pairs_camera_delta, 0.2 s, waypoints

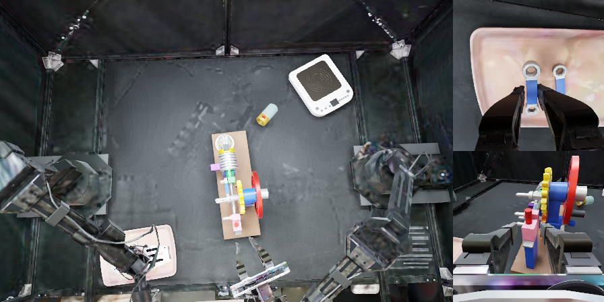R 47 239 868, -39 -82 42, 92 -36 14, 29. L -222 305 967, 3 29 96, -98 22 -3, 11. Camera 1053, 0 -23 -97

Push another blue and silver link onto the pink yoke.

R: position x=+0 y=+0 z=+0 rotation rx=-0.1 ry=-0.1 rz=+0.0 grip=+1 | L: position x=+24 y=+23 z=-18 rotation rx=-9.6 ry=+7.1 rz=-0.8 grip=-11
